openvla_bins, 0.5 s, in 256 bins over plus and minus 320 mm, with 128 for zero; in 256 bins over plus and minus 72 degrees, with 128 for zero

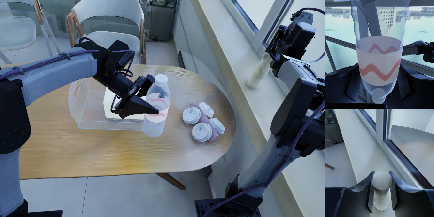R 449 -253 780, 34 -64 69, 93 34 -14, 28. L -11 -14 553, 81 59 9, 41 -66 63, 63. Camera 679, 12 -63 -76

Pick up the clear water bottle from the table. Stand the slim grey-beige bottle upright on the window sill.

128 128 128 128 128 128 0 128 128 128 128 128 128 66
